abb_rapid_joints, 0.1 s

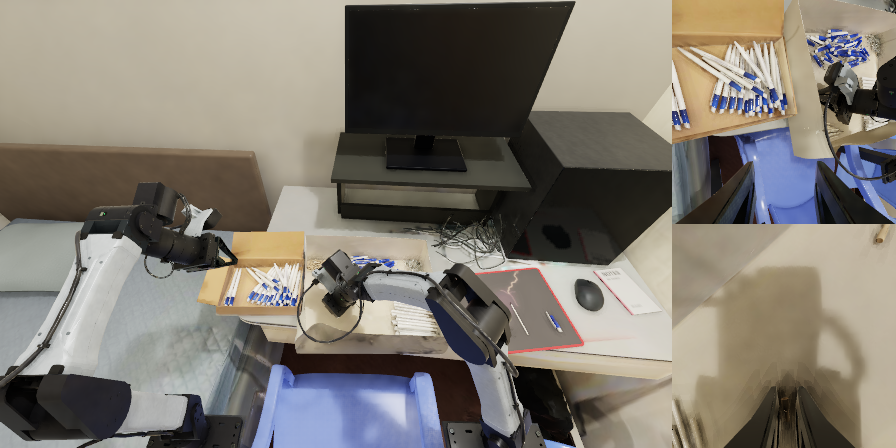R joints 47 120 81 -24 -6 -2, 322 36 15, 23 39 -89, 78 -62 -7, 14. L joints 3 80 91 -80 28 1, 285 266 269, 34 -45 -82, -15 -89 43, 39. Camera -105 -14 791, 70 4 -72, 3 -100 -3
T_ROB_R: MoveAbsJ [46.9,120.1,81.1,-24.2,-5.6,-2.4], vmax, fine, tool0;
T_ROB_R: g_MoveTo 13.8;
T_ROB_L: MoveAbsJ [2.6,79.8,90.9,-80.0,27.9,1.2], vmax, fine, tool0;
T_ROB_L: g_MoveTo 39.4;

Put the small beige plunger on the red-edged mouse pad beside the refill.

T_ROB_R: MoveAbsJ [46.9,120.9,80.6,-25.0,-5.9,-2.3], vmax, fine, tool0;
T_ROB_R: g_MoveTo 5.9;
T_ROB_L: g_MoveTo 39.7;
